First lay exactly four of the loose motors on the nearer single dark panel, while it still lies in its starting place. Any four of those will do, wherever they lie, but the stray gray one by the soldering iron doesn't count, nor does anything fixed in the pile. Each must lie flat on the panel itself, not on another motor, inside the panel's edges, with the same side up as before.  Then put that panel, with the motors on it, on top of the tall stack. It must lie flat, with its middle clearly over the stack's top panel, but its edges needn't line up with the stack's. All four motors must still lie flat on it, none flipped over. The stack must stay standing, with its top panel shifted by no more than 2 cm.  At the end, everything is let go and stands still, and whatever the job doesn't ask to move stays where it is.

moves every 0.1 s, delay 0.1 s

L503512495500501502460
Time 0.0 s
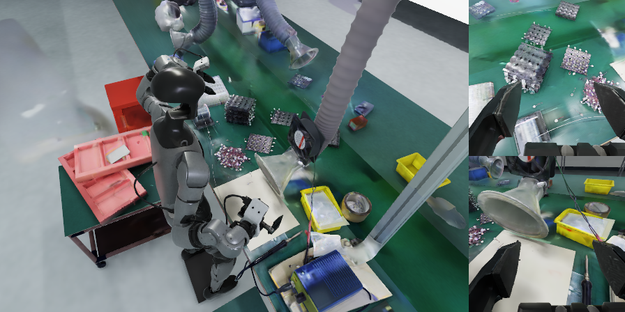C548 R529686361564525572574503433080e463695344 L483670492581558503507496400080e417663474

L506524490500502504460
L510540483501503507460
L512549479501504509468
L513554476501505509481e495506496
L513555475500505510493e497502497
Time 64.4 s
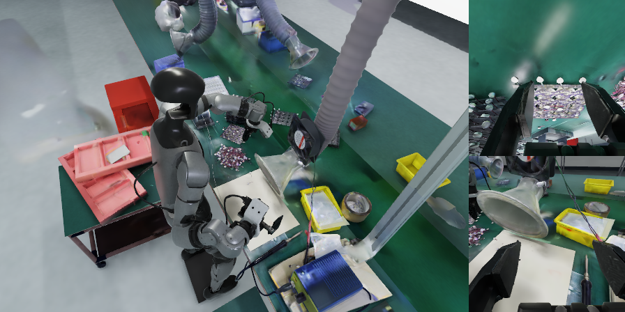C548 R529686361564525572574503433080e463695344 L516724475477597512451499413055e489662456

L499508498499501499508
L495508497
L492506497
L491504498
L490505497
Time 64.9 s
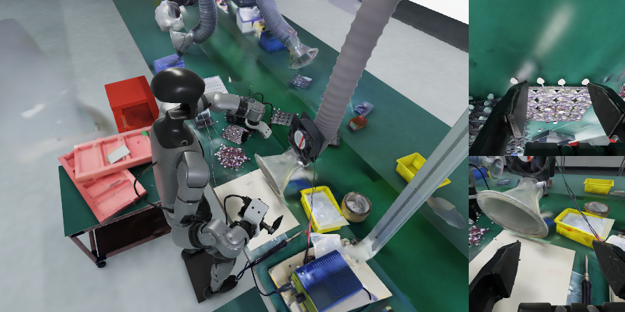C548 R529686361564525572574503433080e463695344 L515725476479597512451500413065e488662458

L490505497
L490505497
L490505497
L490505497
L491505495
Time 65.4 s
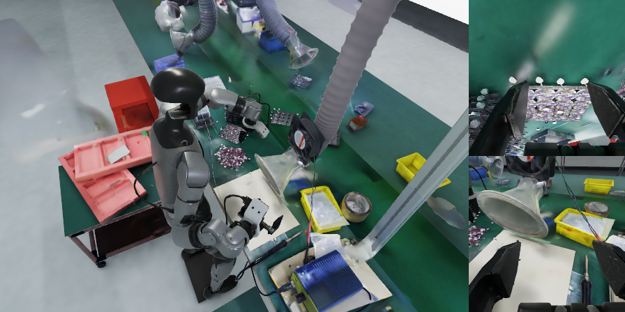C548 R529686361564525572574503433080e463695344 L513725476480597512451501413065e486660462

L491505495
L491505495
L491505495
L490505495
L490505495
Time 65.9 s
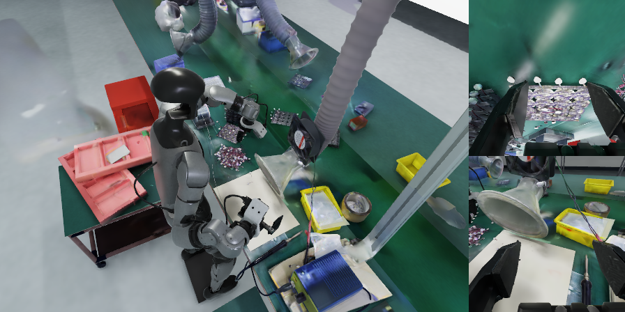C548 R529686361564525572574503433080e463695344 L510725477480597513450501413065e485659464

L491505495
L491505495498501501500
L491505495
L491505493498503501500
L491505493498503502500
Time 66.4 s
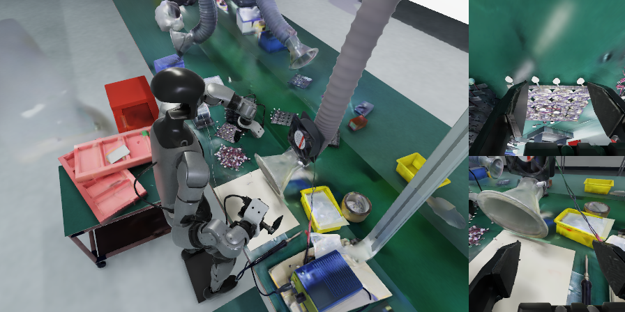C548 R529686361564525572574503433080e463695344 L508725477480597513450502414065e483658467

L491505492498504502500
L491505493498503502500
L491505493498503501500
L491505493497504501500
L491505492497504502500
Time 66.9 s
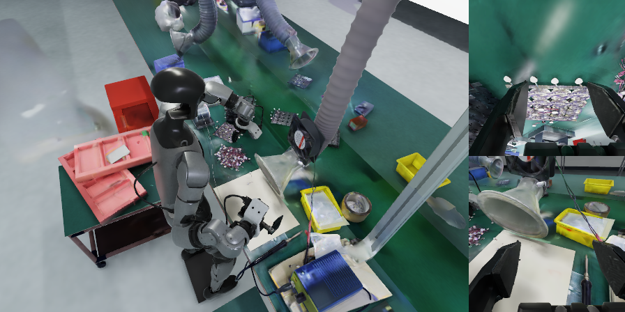C548 R529686361564525572574503433080e463695344 L505725476481597514446502416065e481657469

L491505492498504502500
L492505492498505501500
L491505492498505501500
L491505492497506502500
L491505492497506502500
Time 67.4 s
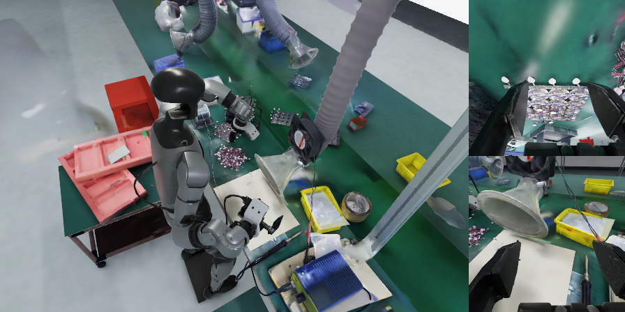C548 R529686361564525572574503433080e463695344 L503725476482597516441502419065e479656471

L491505492498506502500
L491505493498506501500
L491505493498506501500
L490505493498505502500e498497502
L493505493498504502500e500497500
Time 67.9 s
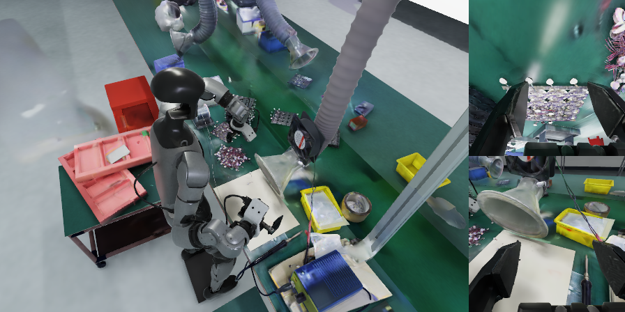C548 R529686361564525572574503433080e463695344 L501725475483597517435502424065e477655472

L494505494498502502500
L496505494
L496505494
L496505494
L496505495
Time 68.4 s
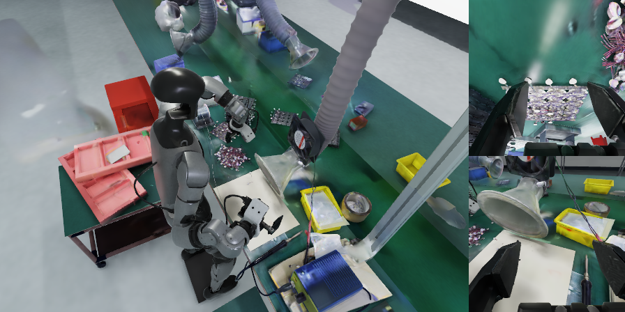C548 R529686361564525572574503433080e463695344 L500725475483597517433502426065e478654472

L497505495
L497505495
L496505495
L496505495
L496505495
L496505495
L496505495
L499502495
L501499495499500501500
L505496497499499500500
L508493497
L512492503498492498500
L514494508497486497500
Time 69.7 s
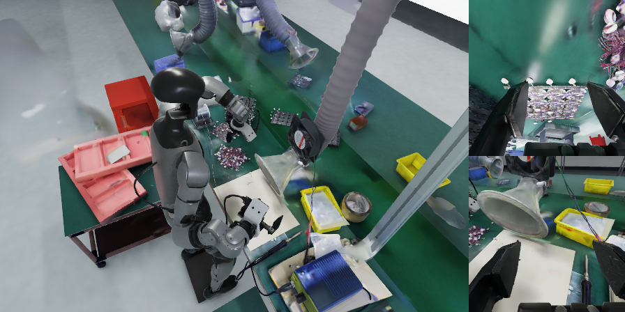C548 R529686361564525572574503433080e463695344 L501724474482597516435501424065e478653471

L515495513497482496500
L515496513497482497500
L510499512497486497500
L505502511498490498500
L501503509499494498500
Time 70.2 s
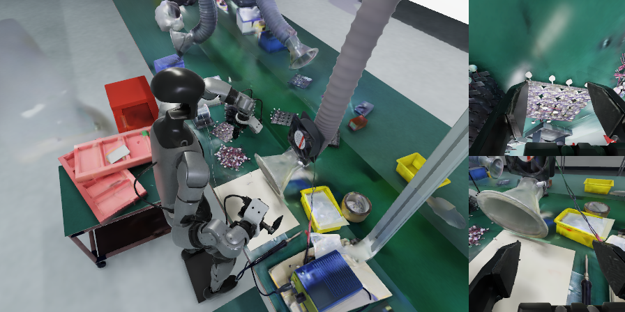C548 R529686361564525572574503433080e463695344 L506722479483598508454499411065e480654470

L500503509500495499500
L500502505
L501501503
hold
hold
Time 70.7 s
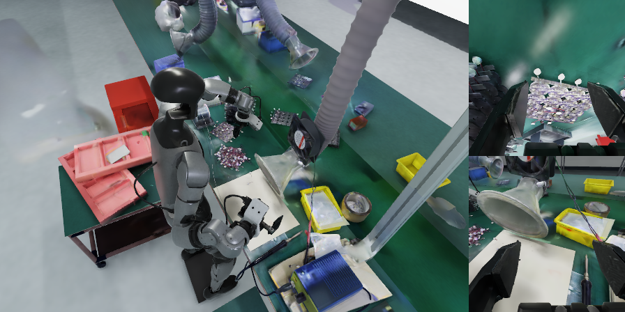C548 R529686361564525572574503433080e463695344 L506723481484598507459499409065e480655470

hold
hold
hold
hold
hold
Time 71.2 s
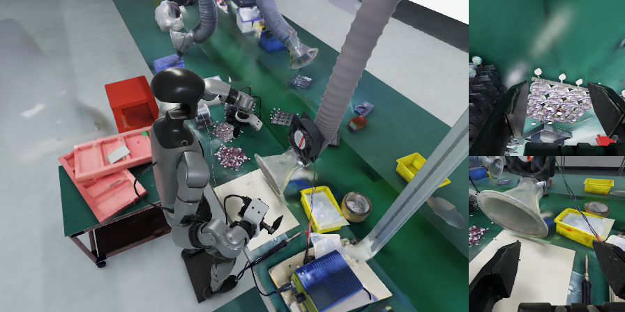C548 R529686361564525572574503433080e463695344 L506723482484598507459500409065e480655470

L500503500
L500506500
L500507501
L501507501
L500506500
L499504499
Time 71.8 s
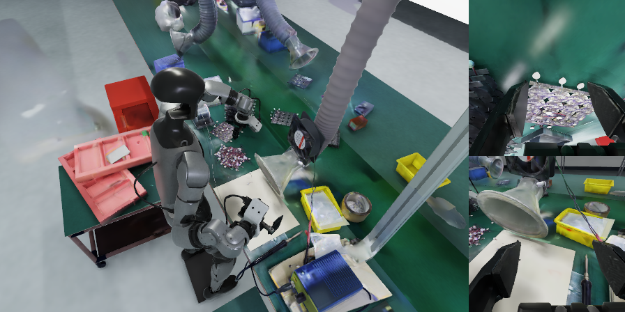C548 R529686361564525572574503433080e463695344 L506725482483598506460499409065e480657470

L497504497
L496504495499501499500
L495504495
L494504493
L493504492
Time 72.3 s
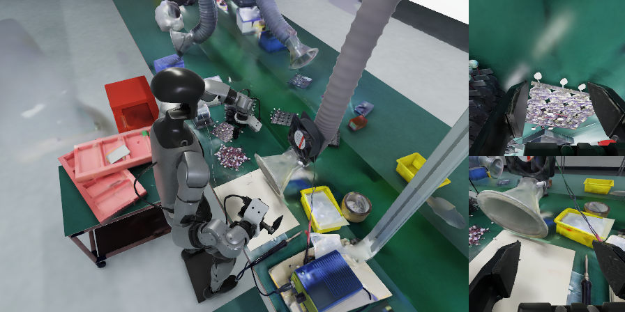C548 R529686361564525572574503433080e463695344 L506725482486599508459501409065e479657471

L492504491
L492504491497500501500
L492505491497499501500
L491505491497499502500
L491505490498499502500
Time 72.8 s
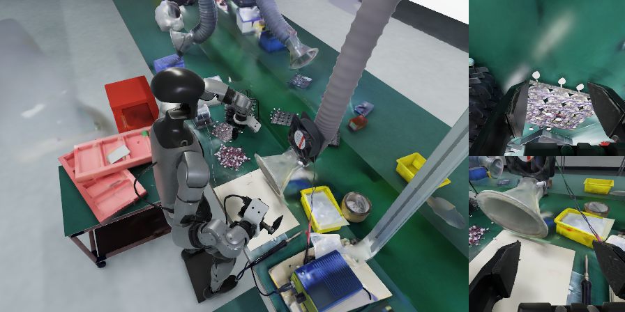C548 R529686361564525572574503433080e463695344 L505725481488599508459503409065e477656472

L491505490497500502500
L491505489497500502500
L491505490497500502500
L491505490497500502500
L490505489497500502500
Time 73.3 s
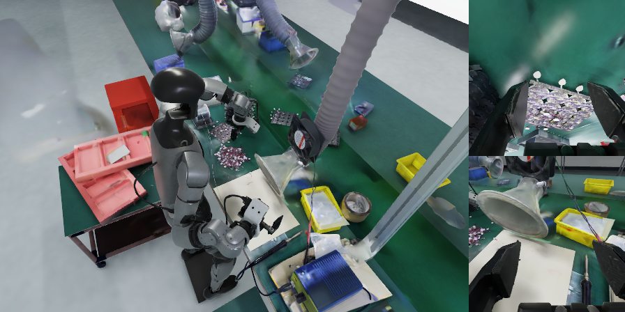C548 R529686361564525572574503433080e463695344 L504725479488599509459503409065e476656473

L490505489497500502500
L490505489497499502500
L491505489497499502500
L490505489496500503500
L490505489496500503500
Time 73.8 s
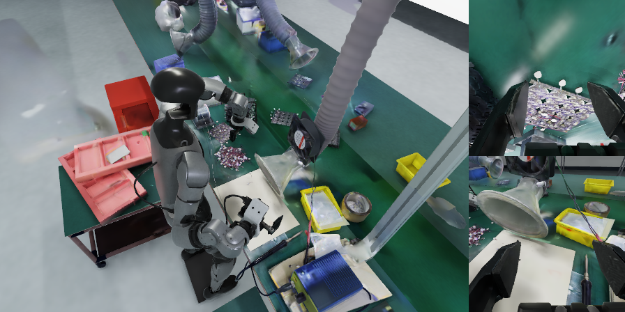C548 R529686361564525572574503433080e463695344 L503725478489599509459504409065e475656474

L490505489496500502500
L490505489497500502500e499497501
L490505489497500502500e499496500
L489505489497500503500
L491505491497500503500
